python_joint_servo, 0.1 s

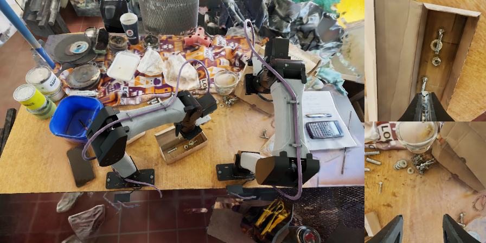R joints -9 66 79 -75 -4 -8, 250 -257 275, 47 0 -88, 0 -100 1, 37. L joints -62 91 70 -67 -4 -5, 147 -13 129, 9 1 -100, -83 -56 -8, 6. Camera -179 25 874, 45 -3 -89, -7 -100 0
right.servo_j([-0.162, 1.154, 1.374, -1.309, -0.070, -0.143])
right.gripper.move(0.037)
left.servo_j([-1.077, 1.588, 1.227, -1.177, -0.077, -0.095])
left.gripper.move(0.006)

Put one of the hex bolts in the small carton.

right.gripper.move(0.038)
left.servo_j([-1.113, 1.531, 1.046, -0.928, -0.092, 0.038])
left.gripper.move(0.002)
